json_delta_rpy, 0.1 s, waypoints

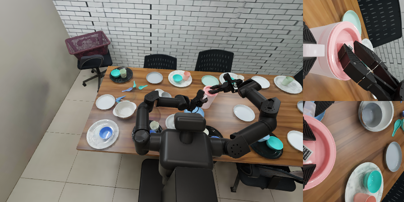R 600 -316 215, 34 61 -72, 88 -48 1, 41. L 529 -260 185, 68 -57 -47, -64 -77 0, 21. Camera -294 161 1187, 60 4 -80, 7 -100 0

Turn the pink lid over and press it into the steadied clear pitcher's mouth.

{"right": {"position": {"x": -3.0, "y": -0.7, "z": -5.3}, "rotation": {"roll": -0.2, "pitch": 0.3, "yaw": 0.1}, "grip": 0.00}, "left": {"position": {"x": -0.2, "y": -0.1, "z": 0.2}, "rotation": {"roll": 0.2, "pitch": 0.0, "yaw": 0.0}, "grip": 0.00}}
